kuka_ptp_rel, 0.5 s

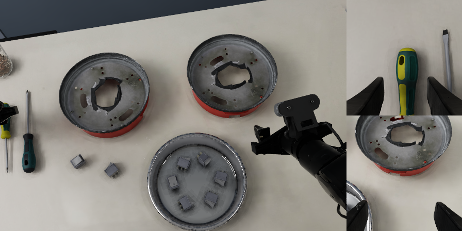R joints 22 60 -31 -17 27 25, 283 -234 170, 68 17 -71, 17 -98 -7, 71. L joints 25 117 -70 -21 19 31, 457 439 63, 54 6 -84, 12 -99 1, 46. Camera 14 -12 852, 43 -1 -90, -12 -99 -4

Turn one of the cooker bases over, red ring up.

R: PTP_REL {A1 12.25, A2 32.97, A3 -29.48, A4 -16.66, A5 12.09, A6 20.08}
R: GRIP(43.8)
L: PTP_REL {A1 0.09, A2 -0.10, A3 0.02, A4 -0.08, A5 0.07, A6 0.16}
L: GRIP(46.3)
